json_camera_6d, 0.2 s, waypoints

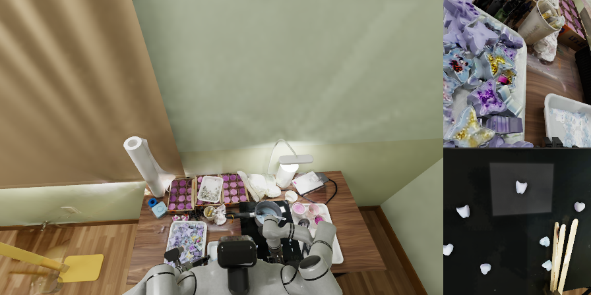R 285 595 1041, 26 83 49, 96 -20 -17, 1. L -74 569 1112, 55 9 83, 78 -42 -47, 5. Camera 1276, -3 -63 -78
{"right": {"position": [0.285, 0.595, 1.041], "rotation": [0.046, -0.514, 0.856, 0.965, -0.199, -0.172], "gripper": 0.001}, "left": {"position": [-0.074, 0.569, 1.112], "rotation": [-0.309, -0.904, 0.297, 0.779, -0.419, -0.466], "gripper": 0.005}}

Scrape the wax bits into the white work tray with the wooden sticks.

{"right": {"position": [0.246, 0.595, 1.041], "rotation": [0.034, -0.514, 0.857, 0.966, -0.202, -0.159], "gripper": 0.000}, "left": {"position": [-0.074, 0.569, 1.112], "rotation": [-0.309, -0.903, 0.297, 0.779, -0.420, -0.466], "gripper": 0.000}}
